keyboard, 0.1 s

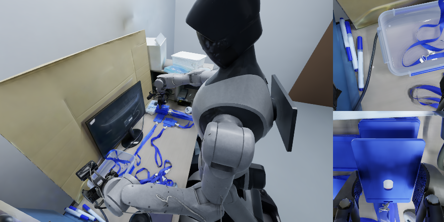R -43 788 1091, 0 100 0, 30 0 95, 64. L -291 639 315, -65 61 45, 55 -3 83, 121. Camera 856, 0 61 79, 100 0 0

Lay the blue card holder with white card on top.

R> d8 r4 s18 k1 q3 l1 x5
